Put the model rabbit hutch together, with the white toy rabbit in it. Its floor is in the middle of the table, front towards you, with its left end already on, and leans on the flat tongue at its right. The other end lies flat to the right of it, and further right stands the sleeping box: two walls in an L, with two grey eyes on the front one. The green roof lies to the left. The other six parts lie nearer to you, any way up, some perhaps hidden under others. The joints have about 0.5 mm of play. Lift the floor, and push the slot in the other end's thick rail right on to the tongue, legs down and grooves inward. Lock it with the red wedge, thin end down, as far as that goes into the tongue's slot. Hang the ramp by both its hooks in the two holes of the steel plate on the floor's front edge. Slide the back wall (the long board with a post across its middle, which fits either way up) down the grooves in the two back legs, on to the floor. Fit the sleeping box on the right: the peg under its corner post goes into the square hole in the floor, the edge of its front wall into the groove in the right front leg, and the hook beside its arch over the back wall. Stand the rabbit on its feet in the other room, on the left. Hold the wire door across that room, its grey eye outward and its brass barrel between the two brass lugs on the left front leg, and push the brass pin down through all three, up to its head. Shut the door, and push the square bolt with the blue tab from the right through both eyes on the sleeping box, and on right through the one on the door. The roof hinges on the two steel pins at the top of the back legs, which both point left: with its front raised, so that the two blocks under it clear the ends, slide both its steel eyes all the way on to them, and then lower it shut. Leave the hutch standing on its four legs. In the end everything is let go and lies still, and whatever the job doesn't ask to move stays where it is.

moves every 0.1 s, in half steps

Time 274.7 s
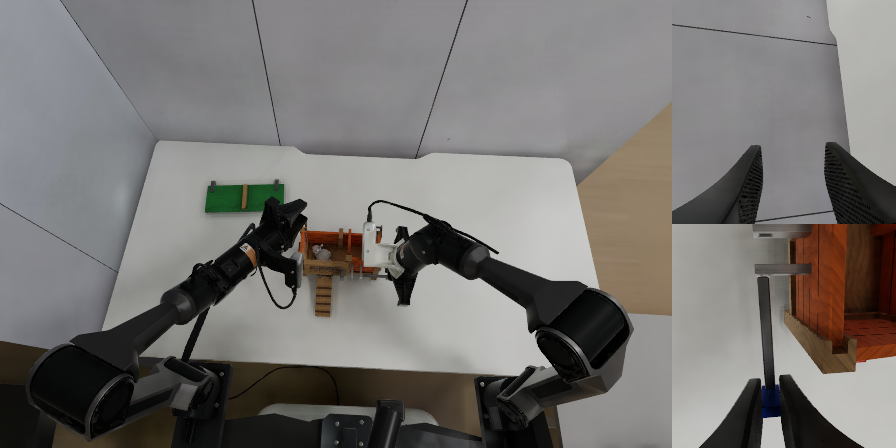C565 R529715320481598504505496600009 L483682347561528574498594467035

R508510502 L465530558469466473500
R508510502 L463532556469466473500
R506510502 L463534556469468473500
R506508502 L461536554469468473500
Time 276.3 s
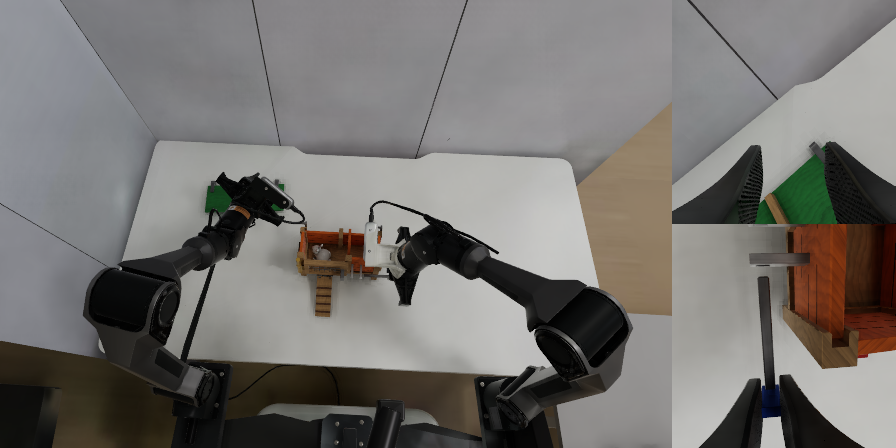C565 R530717321481598505506496600010 L457704376520548585580543457035

L453554524479462471500
L455554522479462471500
L453556520479462471500
L455556518481462471500
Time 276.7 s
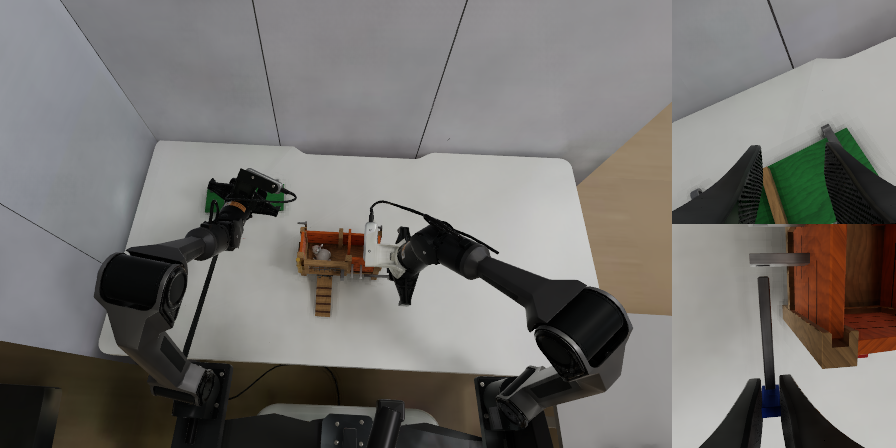C565 R530717321481598505506496600010 L450711380510555583593525472035

L455558516481462471500
L455558514483462471500
L458556510485464473500
L468544506487474481500
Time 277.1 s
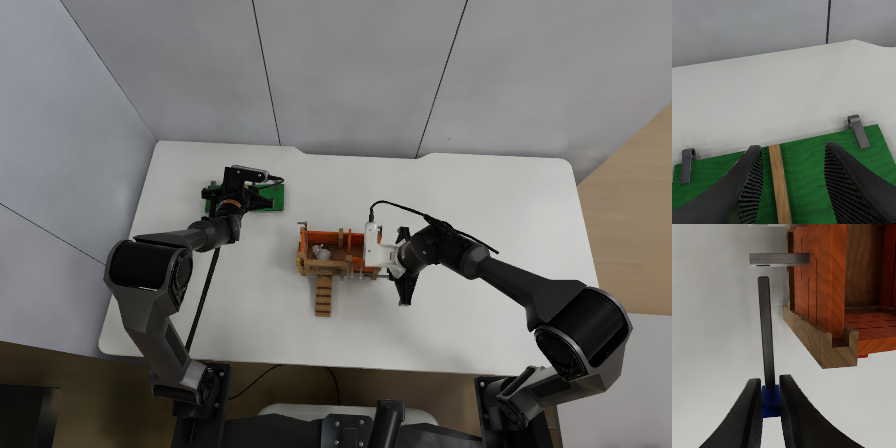C565 R530717321481598505506496600010 L443719382502560580599509491035

L480540505491482486500
L486538505494488490500
L490536506494490494500
L490530506496492496500
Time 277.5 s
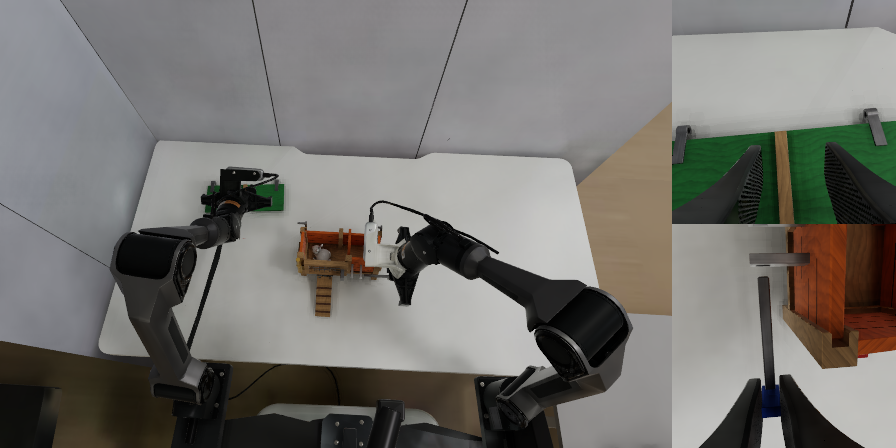C565 R530717321481598505506496600010 L441724383499563577600503498035

L492522506498494496500
L492522506498494496500
L492520506
L492522506500496498500
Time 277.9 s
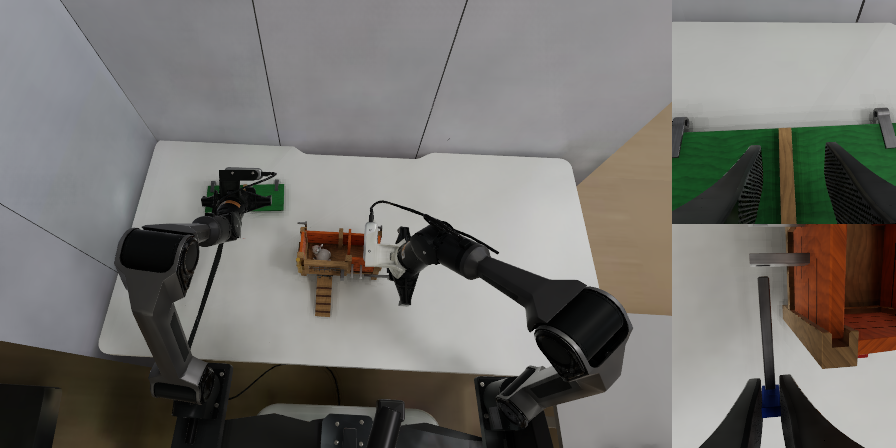C565 R530717321481598505506496600010 L440727383498564577600501501035

L492518504
L496512504
L498506502
L498504502
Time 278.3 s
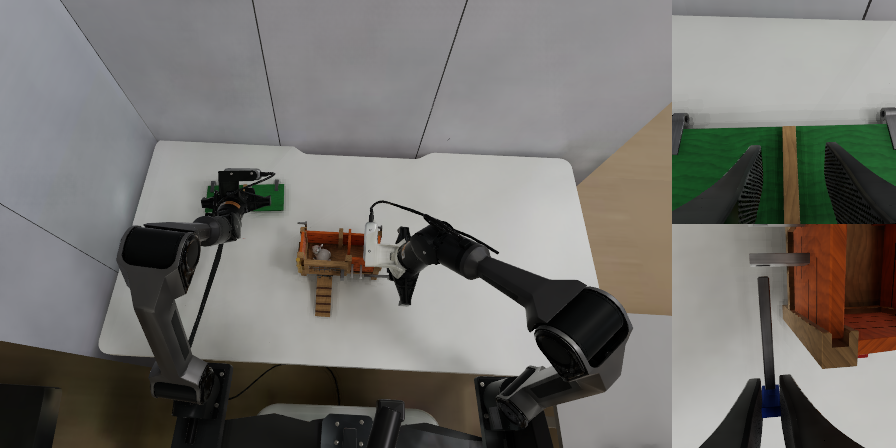C565 R530717321481598505506496600010 L439729384498564577600500503035

L498504502
L498504502
L500504500
hold
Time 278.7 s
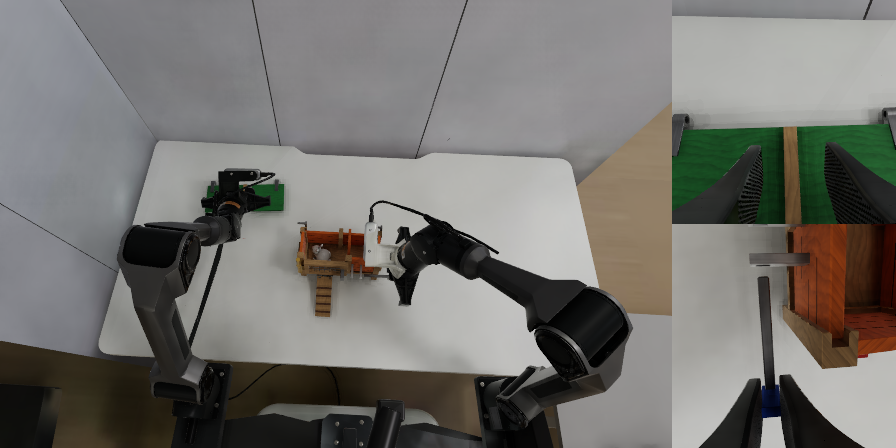C565 R530717321481598505506496600010 L439729384498564577600500503035

hold
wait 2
R494500498
R488498499
R486498499
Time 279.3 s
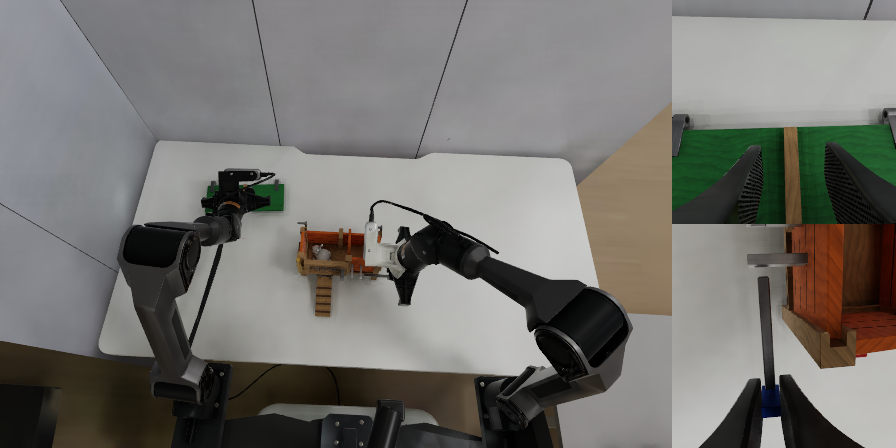C565 R530716321481598505507496600010 L439729384498564577600500503035

R486498501498500500491
R488498497
R490498494
R492500496
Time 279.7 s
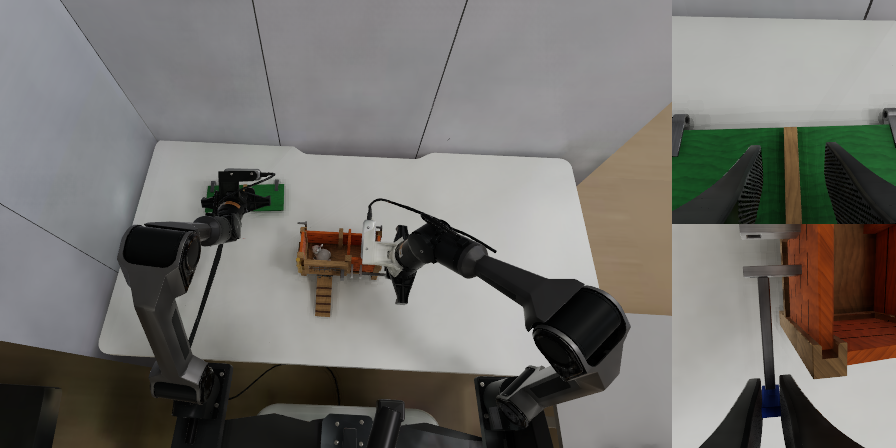C565 R529716321481598505507497600010 L439729384498564577600500503035

R494500502
R494502500
R492502498
R494502496
R494500496
R494500496
R494502496
R494502496
R494500496
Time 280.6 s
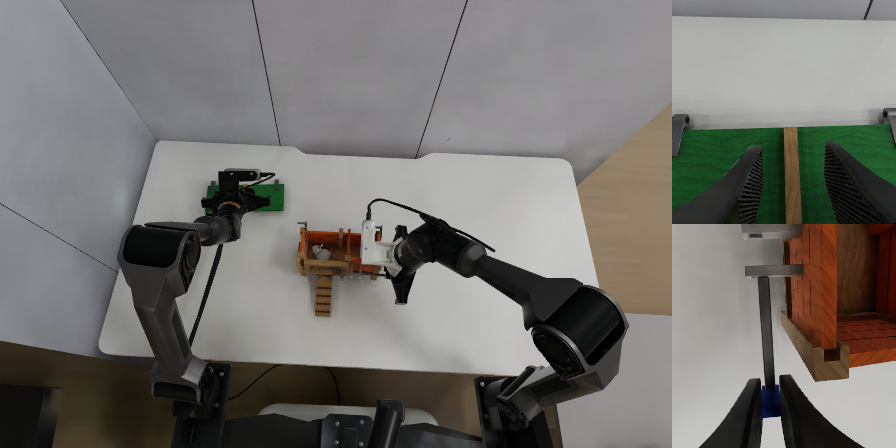C565 R529716321482598504507497600010 L439729384498564577600500503035

R494500498
R496500498
R498500500
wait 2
R498500500500500498491
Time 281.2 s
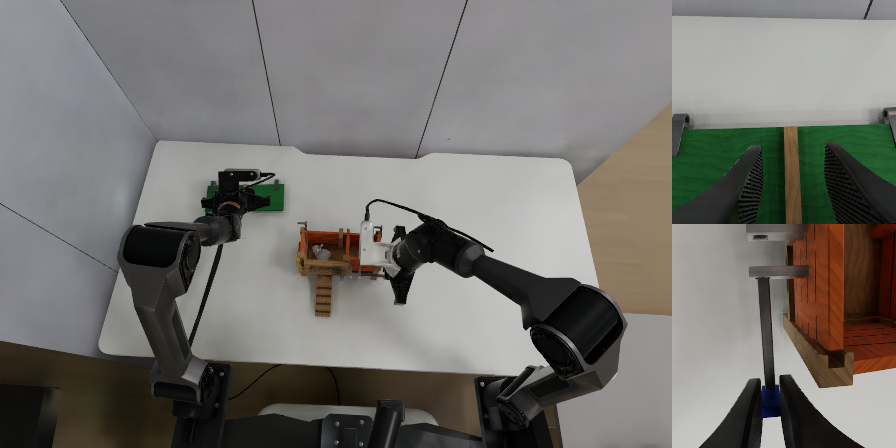C565 R528716321482598504507497600010 L439729384498564577600500503035

R498500500500500496491
R498500502
R500498506
R498498502
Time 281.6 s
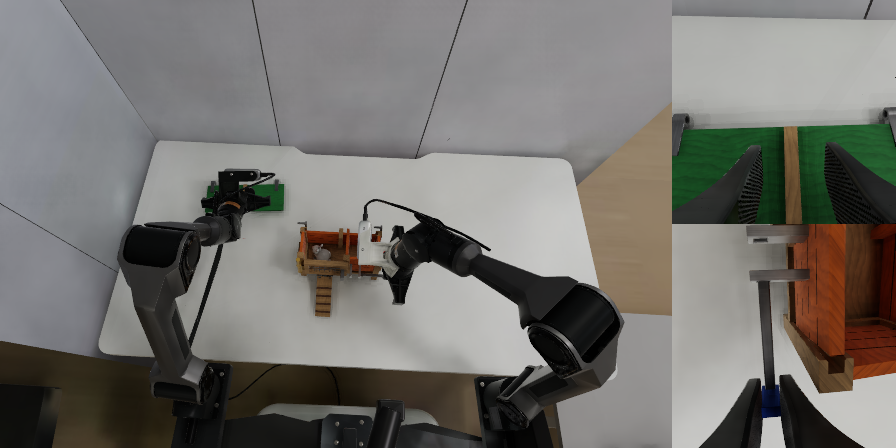C565 R528716321483599503507498600010 L439729384498564577600500503035

R494498498
R494500502502502500491
R496502506
R496504504
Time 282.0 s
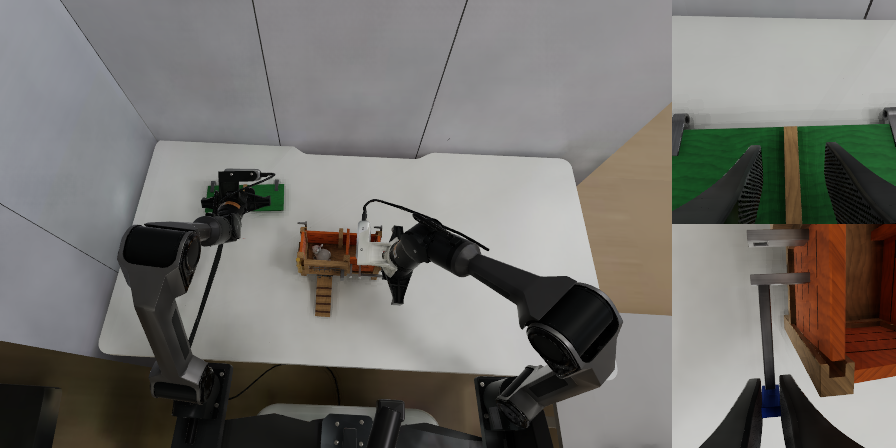C565 R527716321484599503507498600010 L439729384498564577600500503035

R494506502
R494504502
R496502502
R498502502
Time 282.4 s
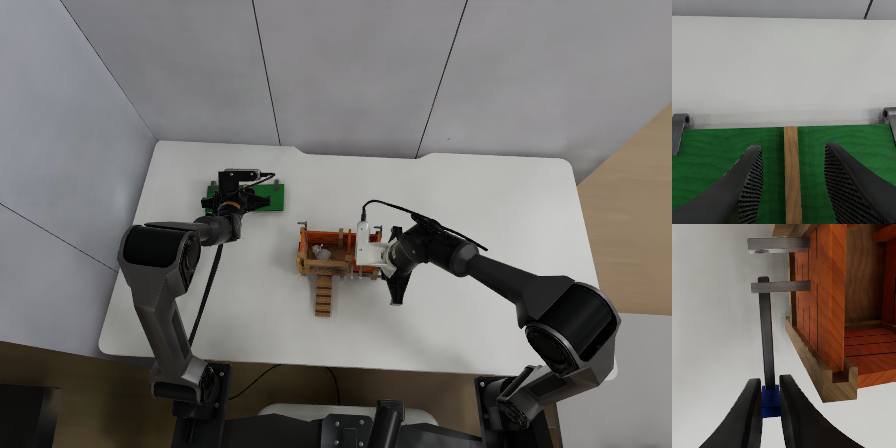C565 R527716321484599503507498600010 L439729384498564577600500503035

R498502502
R498502502
hold
hold
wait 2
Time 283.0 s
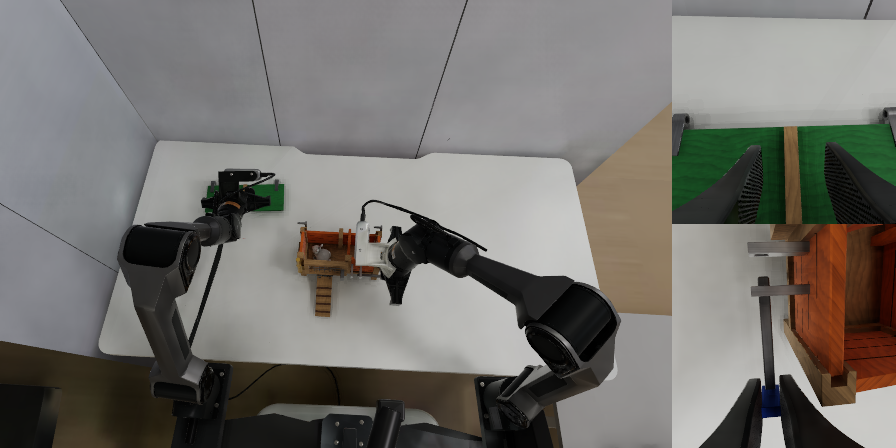C565 R526716321483598504507497600010 L439729384498564577600500503035

hold
R496500502
R492498502500500498491
R488498503
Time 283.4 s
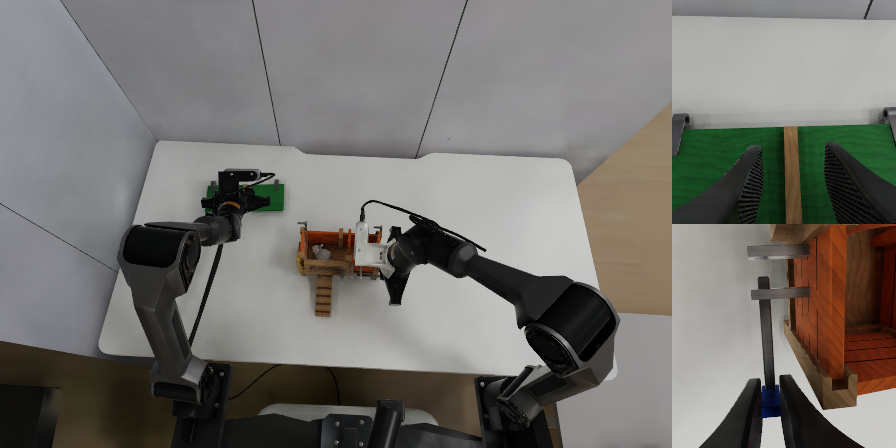C565 R526717321483599504507497600010 L439729384498564577600500503035

R486498503500498496491
R488498503
R490498502
R492500502
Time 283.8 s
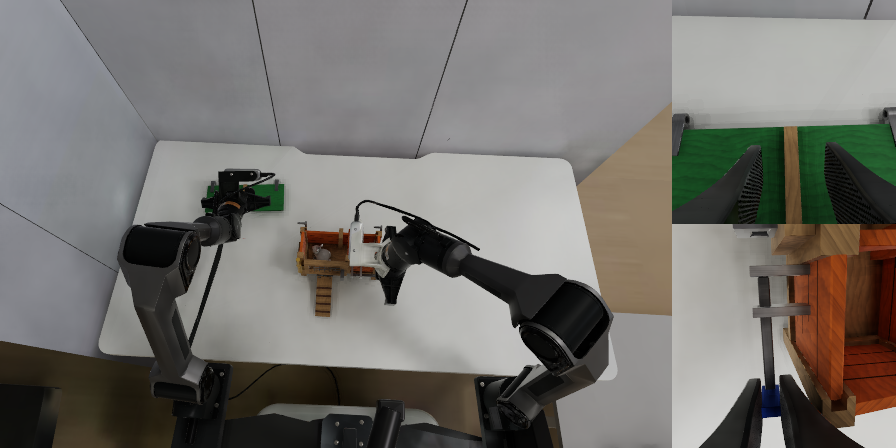C565 R524716321484599505506496600010 L439729384498564577600500503035

R492500502
R492500502498502500491
R490502502498502504491
R490502502
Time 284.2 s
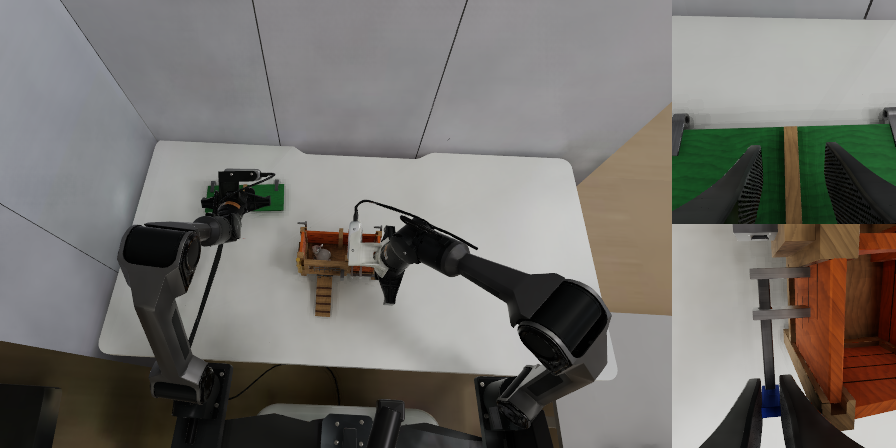C565 R523716321485599504507497600010 L439729384498564577600500503035

R492502502
R492502502
R492502502
R492502502
R492502502
R494502502
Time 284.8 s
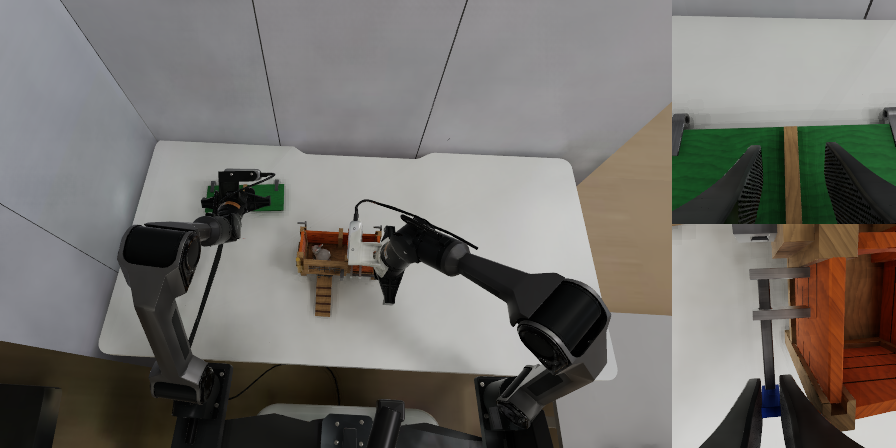C565 R523716321484599504507497600010 L439729384498564577600500503035

R494502502
R496500502
hold
R504500502
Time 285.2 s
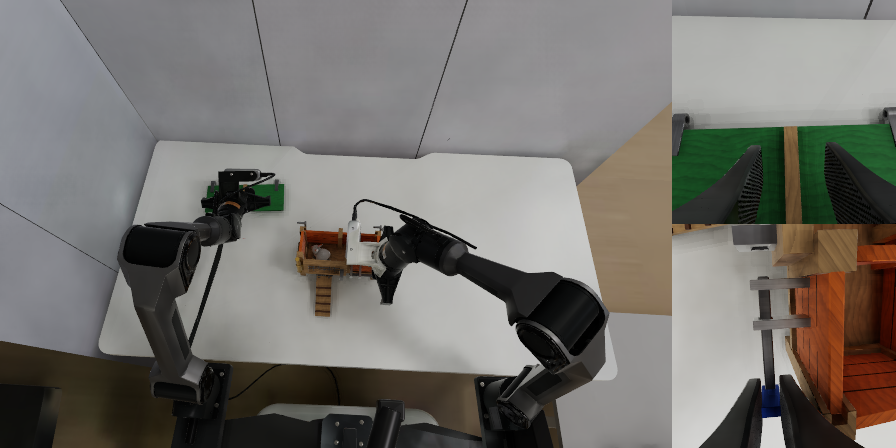C565 R522717321483598504508498600010 L439729384498564577600500503035

R504500502
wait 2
R496498500502500498507
R490498500
R490498500
R490498500500502496500
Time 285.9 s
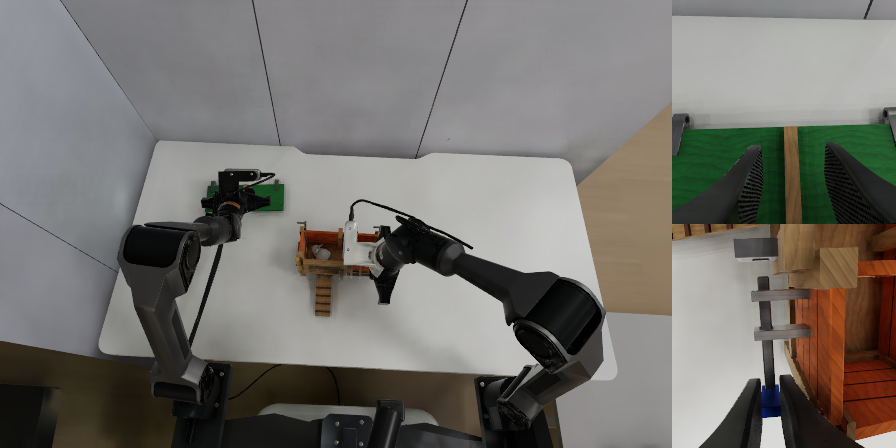C565 R520717321483598504507497600010 L439729384498564577600500503035

R492498500
R492498500
R494498500
R494498498
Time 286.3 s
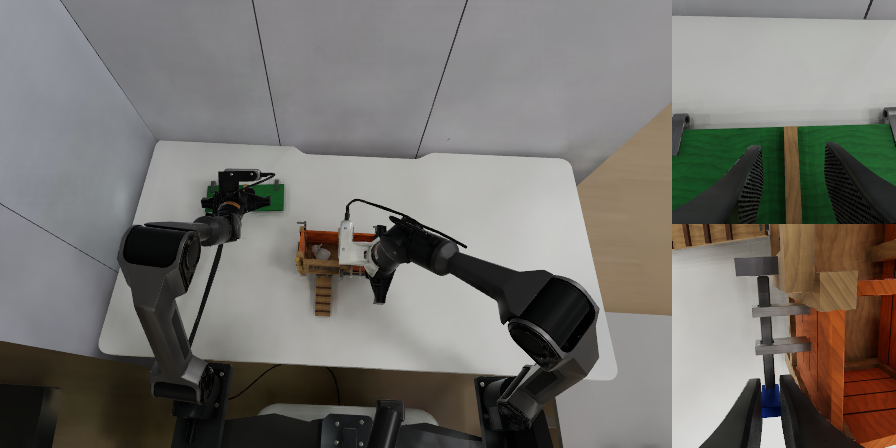C565 R519717322484599505507497600010 L439729384498564577600500503035

R496500498
R496500498
R496500500
hold
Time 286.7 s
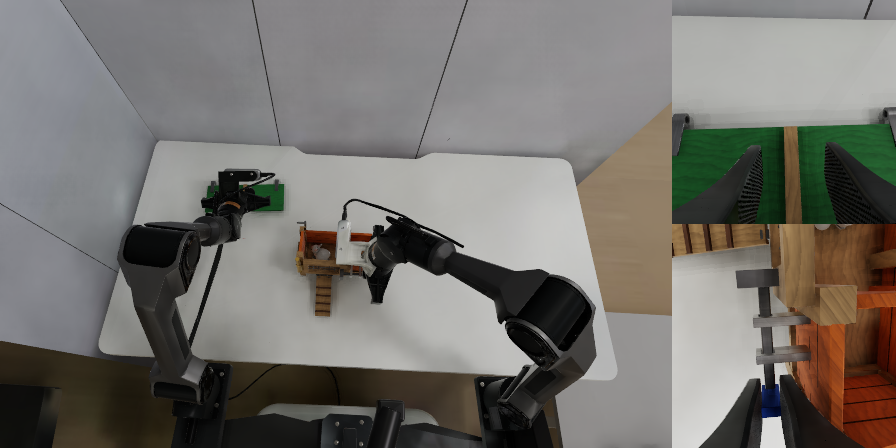C565 R517717322484599505507497600010 L439729384498564577600500503035

hold
hold
hold
R496500500
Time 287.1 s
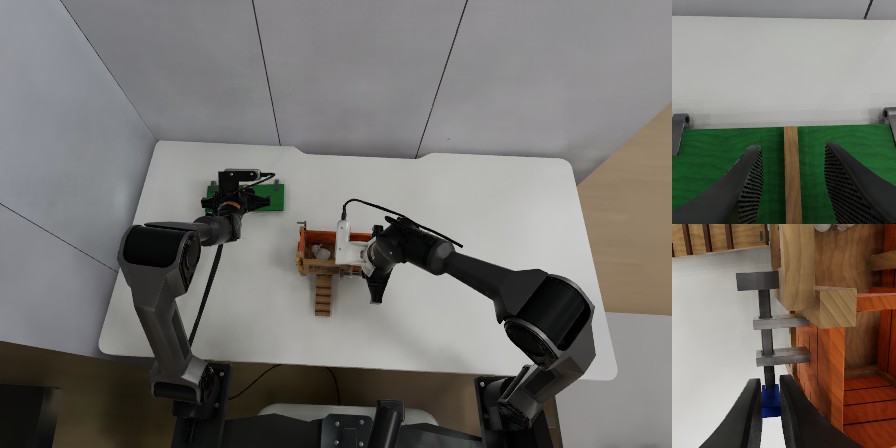C565 R517717322484599505508497600010 L439729384498564577600500503035

R490500502500500498500
R490498502
R490498500
R488500501
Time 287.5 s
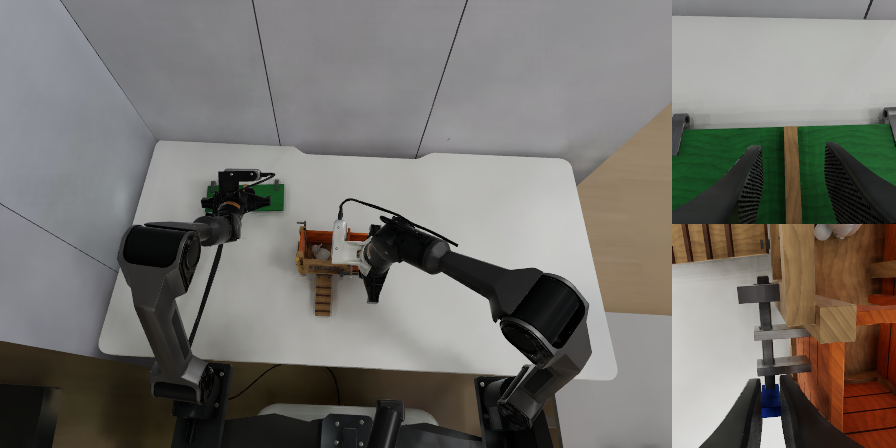C565 R515717322485599504508497600010 L439729384498564577600500503035

R486498501500498498500
R484498501
R490498500
R496500500
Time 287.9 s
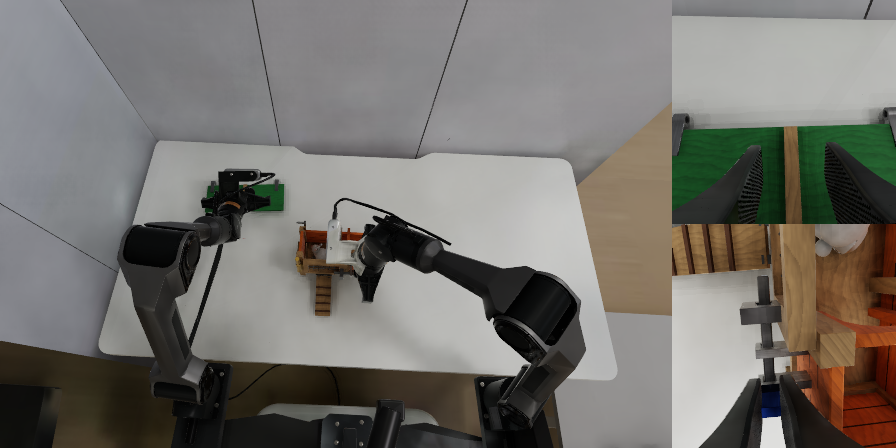C565 R513717322486599504507497600010 L439729384498564577600500503035

hold
hold
hold
R500500500500500500514
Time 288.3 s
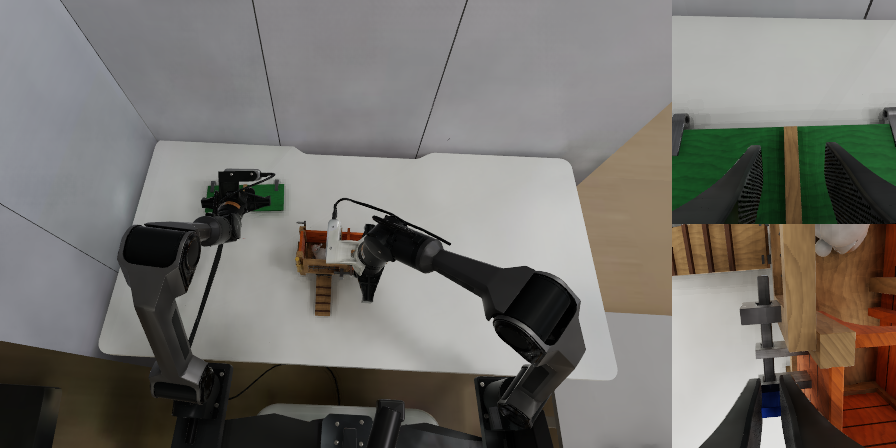C565 R513717322486599504507497600012 L439729384498564577600500503035

R500500500500500500510
R502482500 L498510506
R502464498 L497522512
R504468496 L499518512
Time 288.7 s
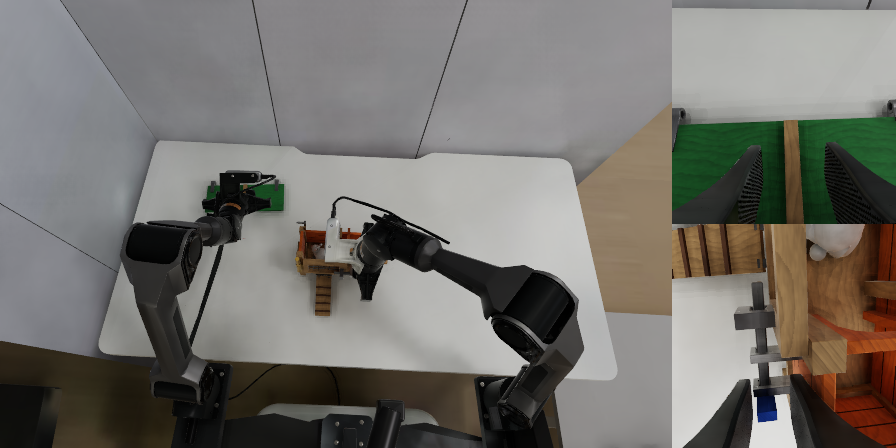C565 R512716323486599505507496600020 L439732384498565576600501502035

R506466494 L499516516
R508466494 L499514518
R508464494 L501516518
R506468494 L501512514
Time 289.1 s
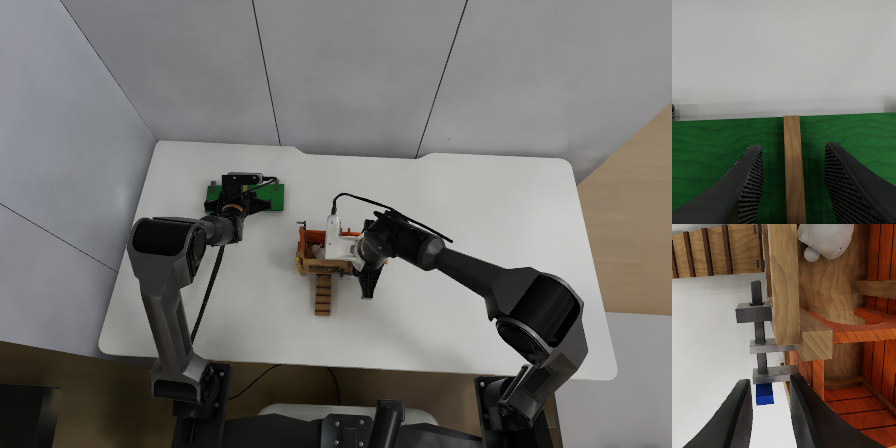C565 R513712323486599505507496600020 L439736385498565576600501502035

R508470494 L501502512
R508470494 L500496510
R508468492 L500492510
R508468494 L500492510
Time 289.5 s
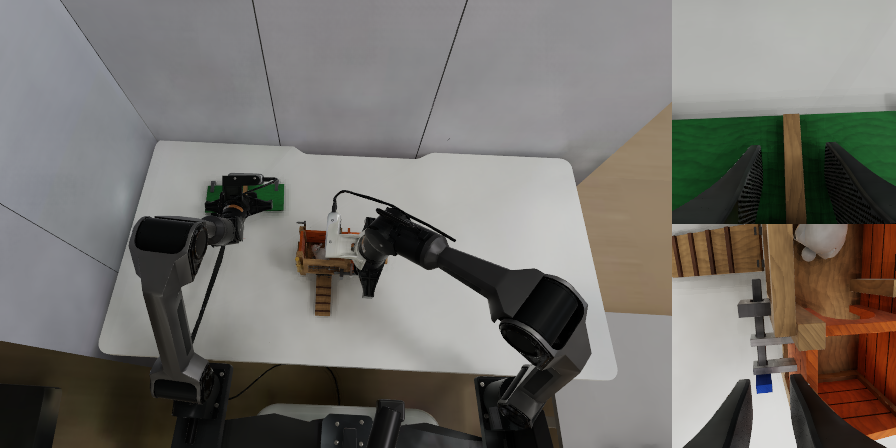C565 R513710323486599505507496600020 L439737385498565576600501502035

R508472494 L500494508
R506480494 L500494508
R506484494 L498494506
R506486494 L498496504
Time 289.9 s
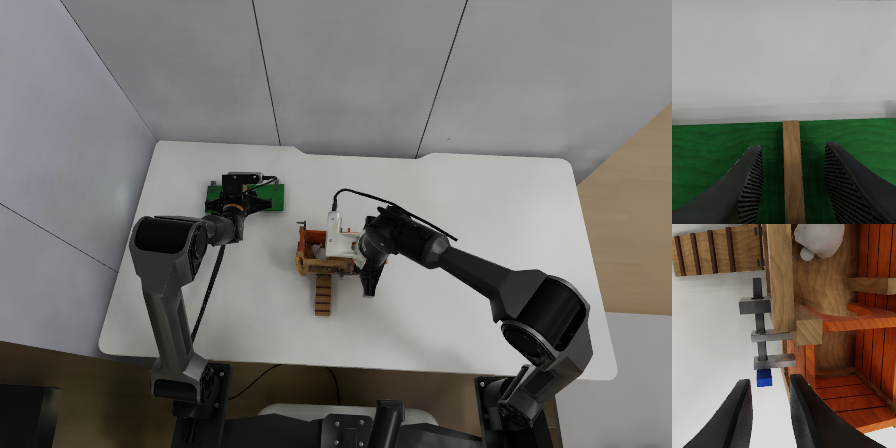C565 R513708323486599505507496600020 L439736386498564577600500503035

R506486494
R506486494
R504488494
R504494496
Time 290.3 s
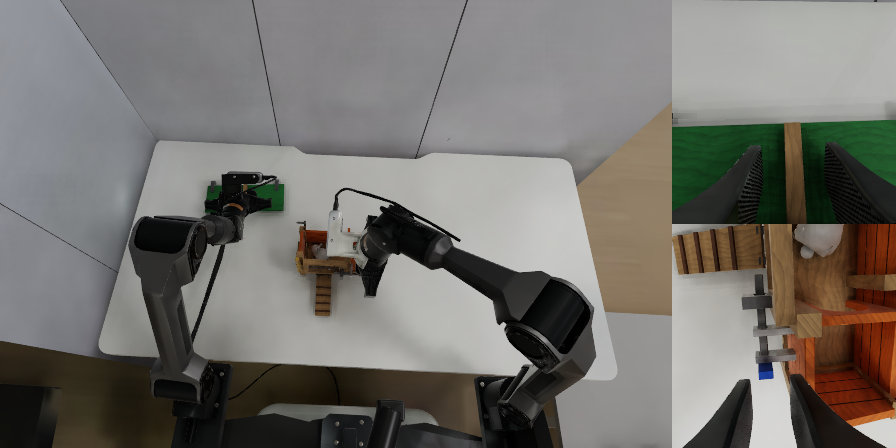C565 R514707323486599505507496600020 L439736386498564577600500503035

R502498498
hold
hold
hold
L500500500498500500471
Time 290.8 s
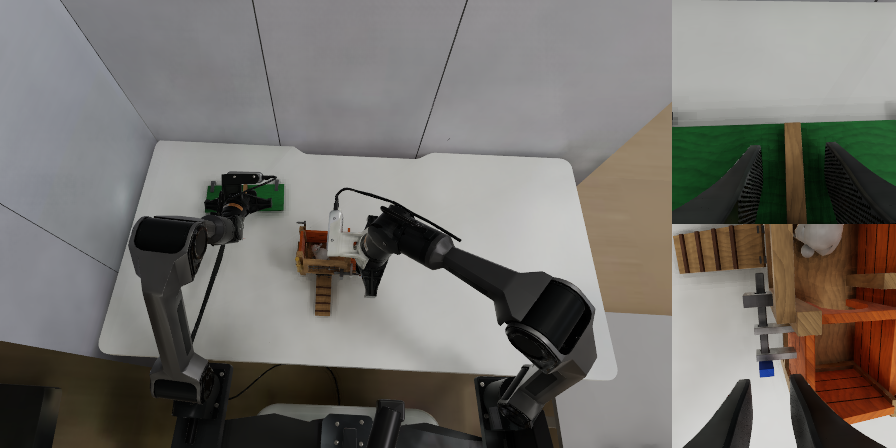C565 R514707323486599505507496600020 L439736387498564577600500503028

L500500500498500500471
L500500500498500500484
hold
hold
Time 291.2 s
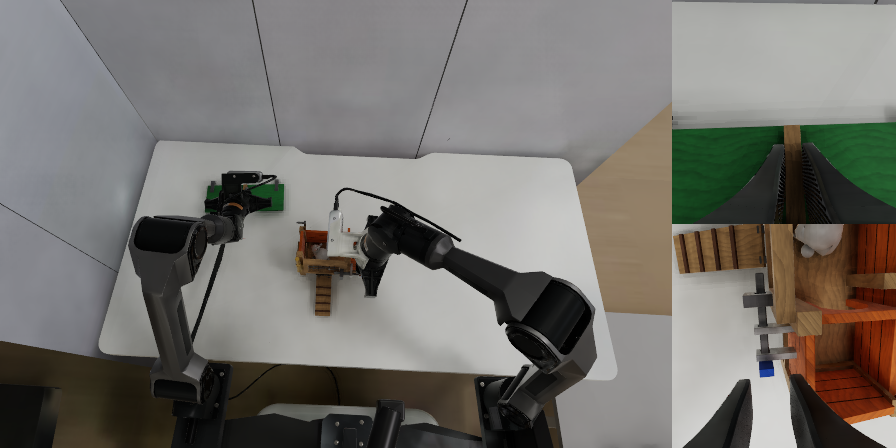C565 R514707323486599505507496600020 L439736387498564577600500503009

hold
hold
hold
hold
hold
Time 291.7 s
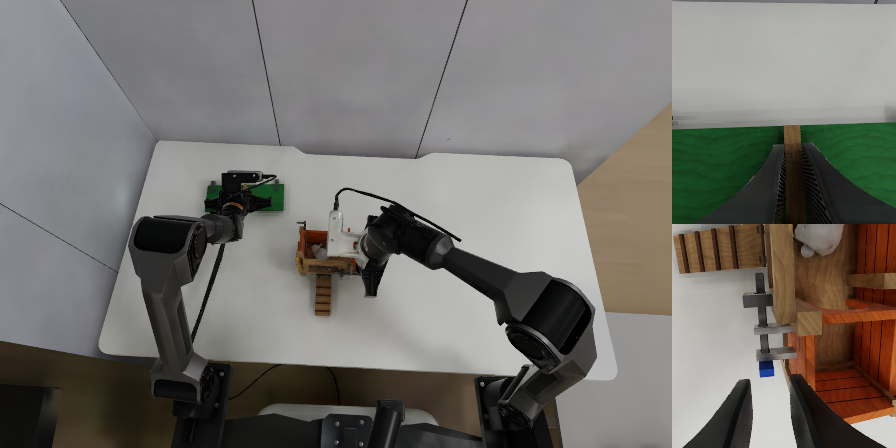C565 R514707323486599505507496600020 L439736387498564576600500503009

hold
hold
R510474504504504506500 L502472498500500498490
R521446511508508510500 L504442496
R531428513513510513500 L532436498496506494492
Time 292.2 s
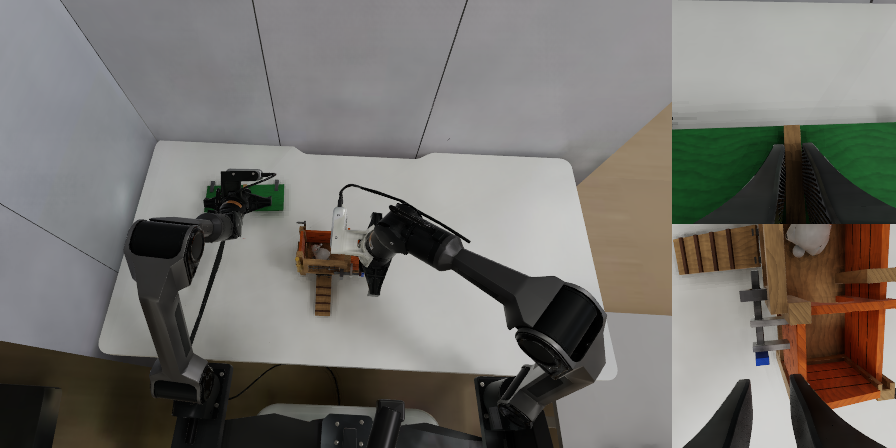C565 R515701323483598508509493599020 L439733386499567574600500502009

R535424512513512513500 L558442503496512490492
R537426510513512513500 L580454504493516486492
R538428506513512513500 L592458500491516484492
R542428504513512513500 L594458496491516484492
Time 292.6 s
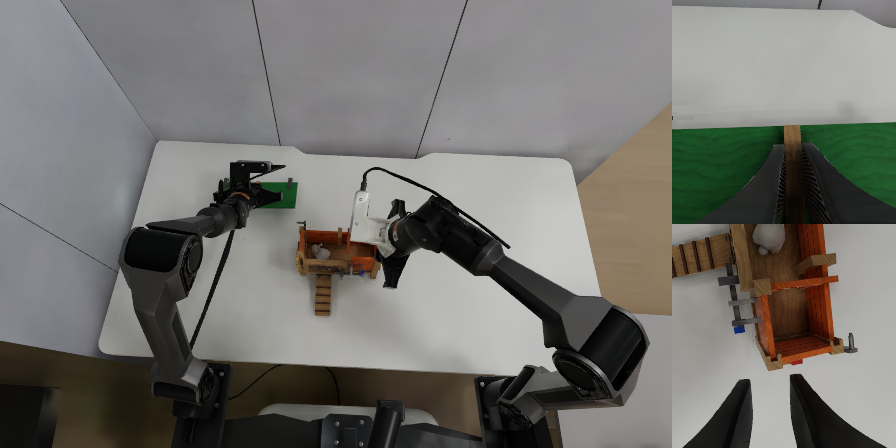C565 R522688325476595517516486598020 L450727384509572569600492495009

R544430502513512513500 L594458494491516486492
R530454501508510510500 L566466499496512490492
R530454497508510510500 L564464493496512492492
R534448494511510512500 L569460487492512492492
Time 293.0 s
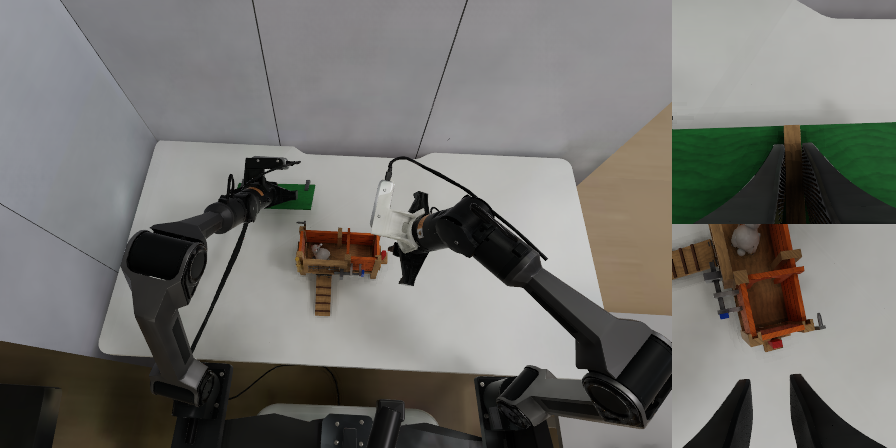C565 R528678325471592525522481596020 L461724382517577562599487489009

R544436492513512513500 L583454482490514490492
R530454495508510510500 L564460489494510494492
R532456490508510510500 L559458483494510496492
R535452488511510512500 L561456475492510498492
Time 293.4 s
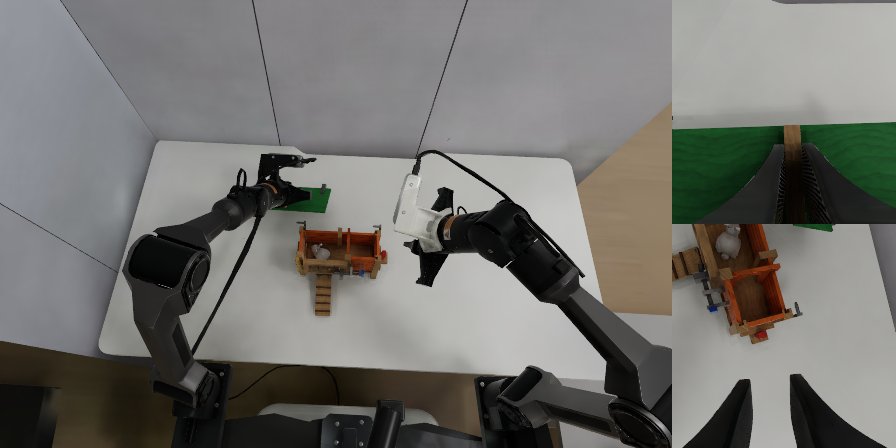C565 R534669324467588533528476593020 L471720378522581554597484484009

R545440486513512513500 L572450467488512497492
R531456488510510510500 L555458477492508496492
R514480493504504506500 L549454474492506500492
L548450466490504502492
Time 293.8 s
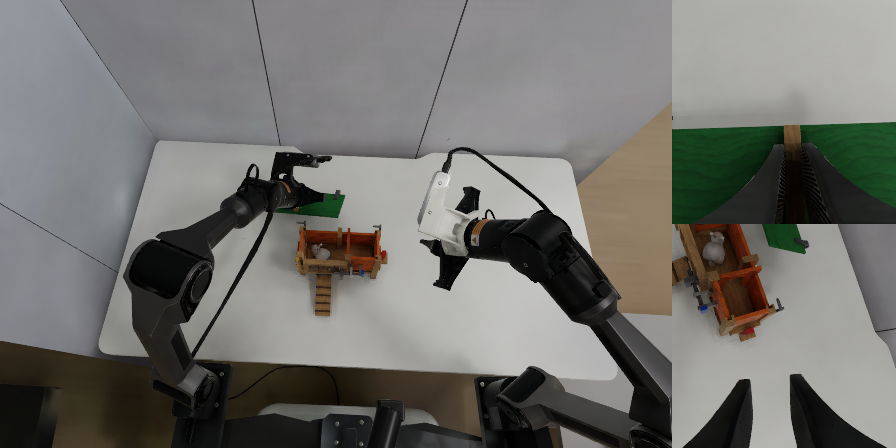C565 R539662322465585540534472590020 L479715372524586545597482481009

L556440455488504505492
L543452468494504502492
L534450464492500506492
L532446458492498508492
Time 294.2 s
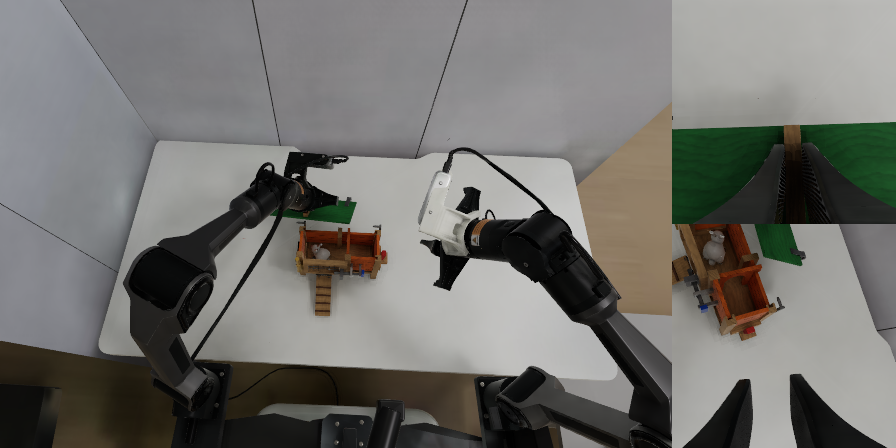C565 R539662322464585539534472590020 L486709365521590537597485481009

L535436446490496510492
L535440438491492514492
L533448436491488514492
L529460443491486514492
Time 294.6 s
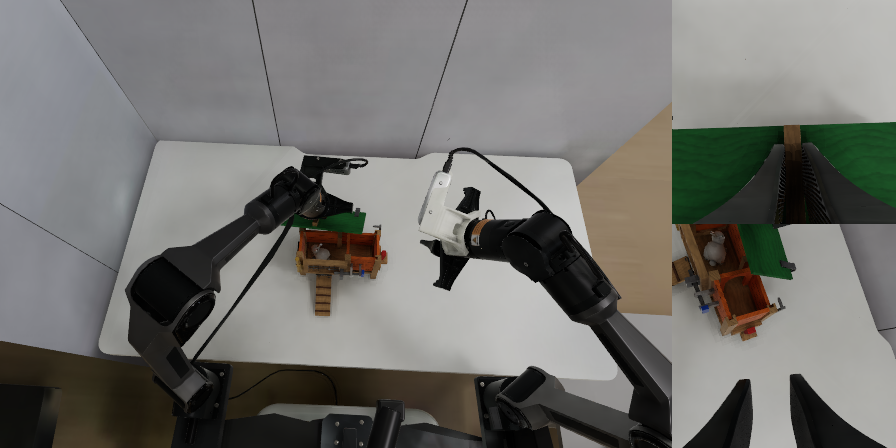C565 R539662322464585539534473590020 L491701354511595531599493485009

L524466455494488510492
L521486469498490506492
L517502479500492504492
L517510485502494504492
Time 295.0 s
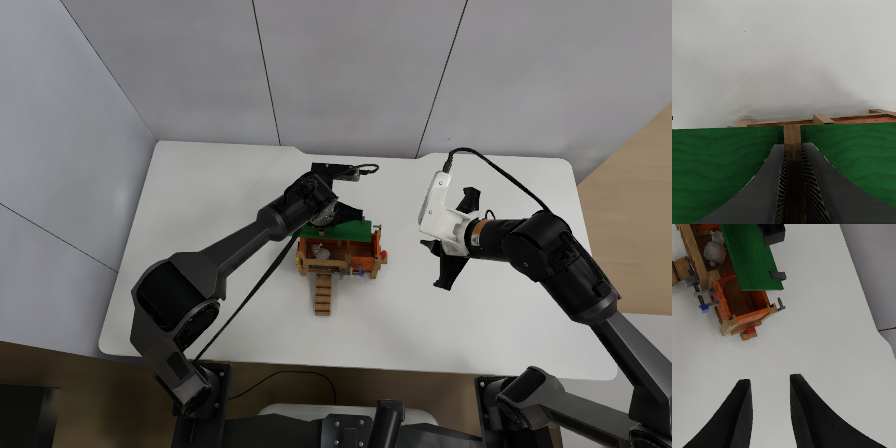C565 R539662322464585539534473590020 L493699348505596528600497491009

L516514489502494504492
L514516489
L512518489500496504492
L510518490
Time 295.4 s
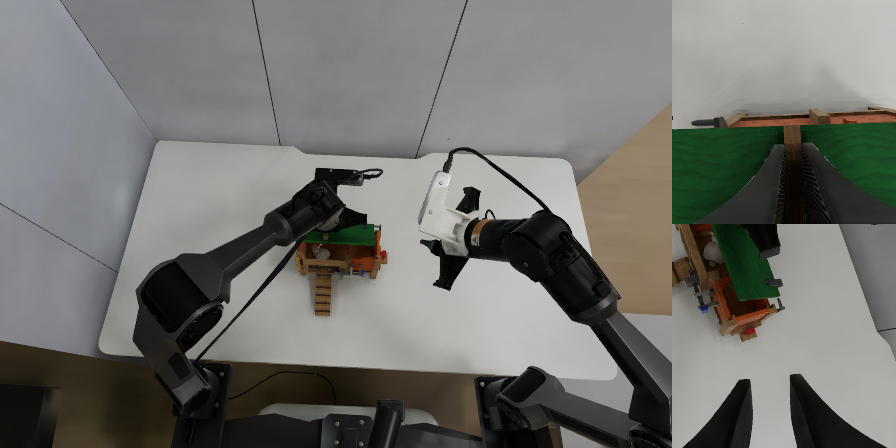C565 R539662322464585539534473590020 L495700346503596528600499493009

L510518490500498504492
L510518492
L510514496
L506510500
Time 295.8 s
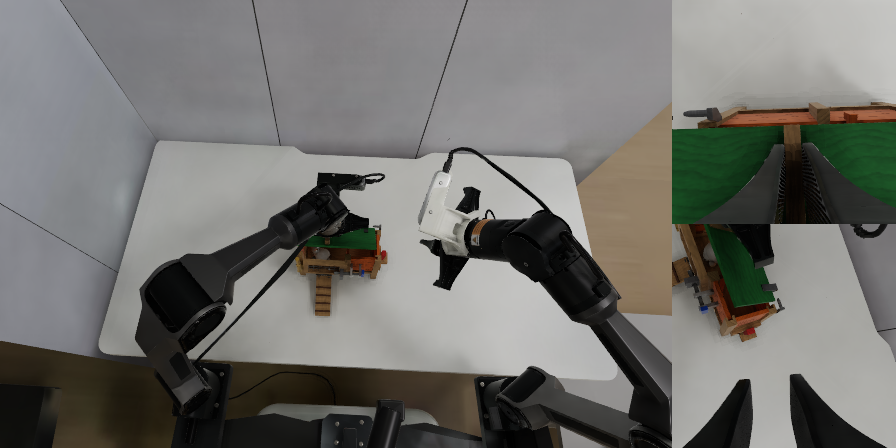C565 R539662322464585539534473590020 L496702345501596528600500494009

L506506502
L506506502
L506504502
L506504502
L506504502
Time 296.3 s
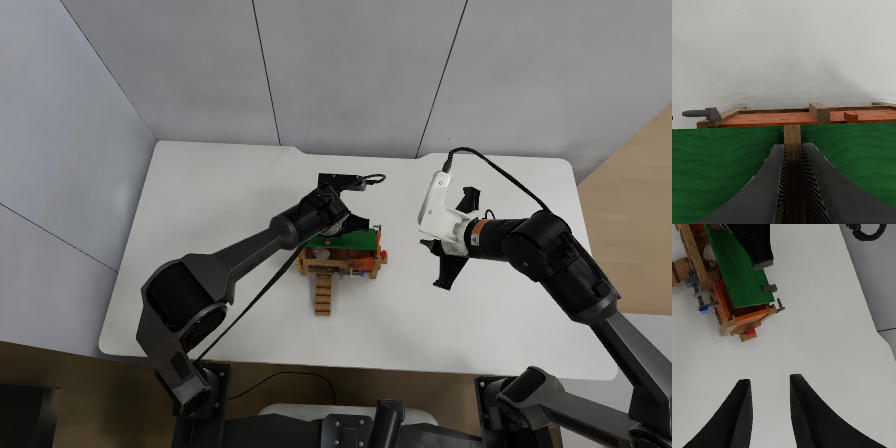C565 R539662322464585539534473590020 L496703345501596528600501494009

L504502502
L504502502
hold
hold
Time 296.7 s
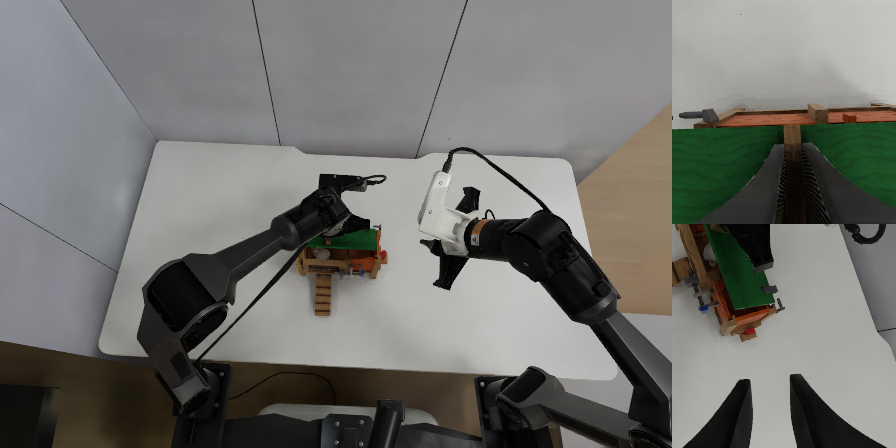C565 R539662322464585539534473590020 L496703345501596528600501494009

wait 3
L502498502
L504496502
L506496502
L508496502
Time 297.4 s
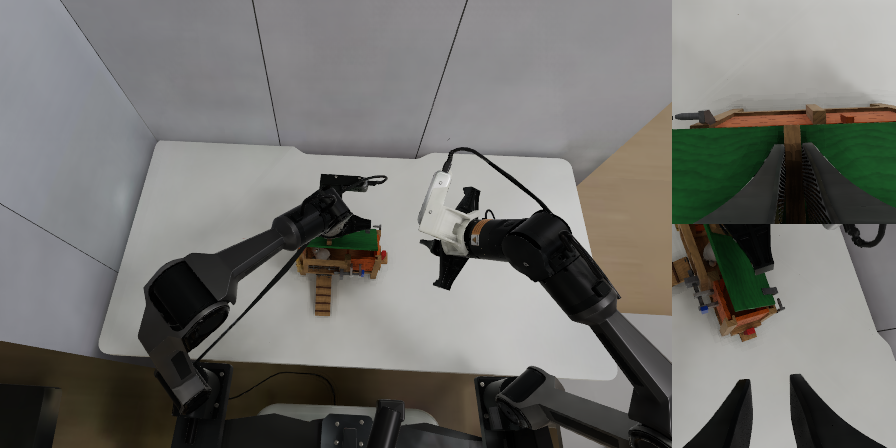C565 R539662322464585539534473590020 L497703345501596528600501494009

L506496502
L504496502
L502494502
L502494502
L502494502
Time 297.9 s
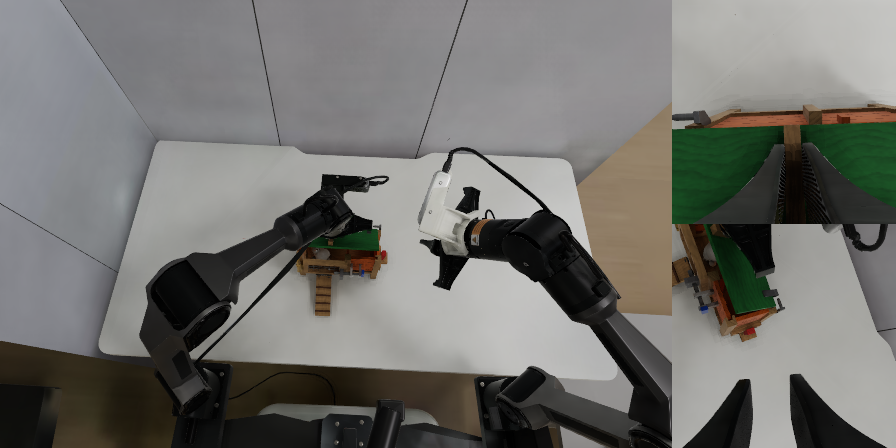C565 R539662322464585539534473590020 L497703345501596528600501494009

L502494500
L500496500
hold
hold
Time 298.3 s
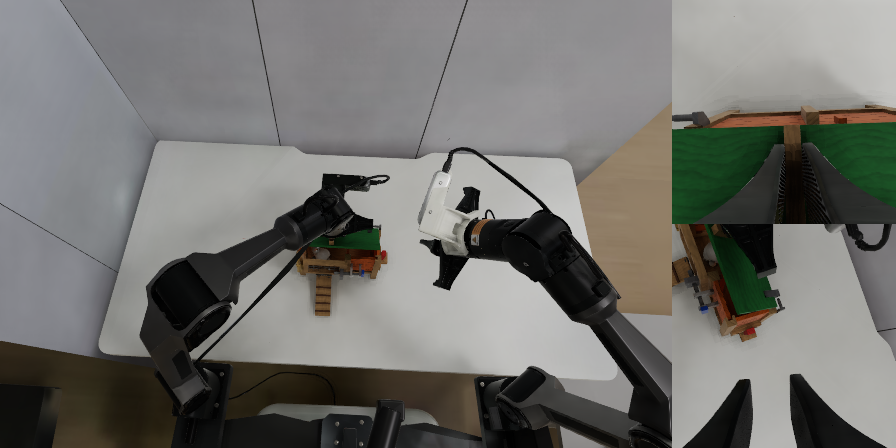C565 R539662322464585539534473590020 L498703345501596528600500494009

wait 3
L502500500
hold
L504500500
L504500500
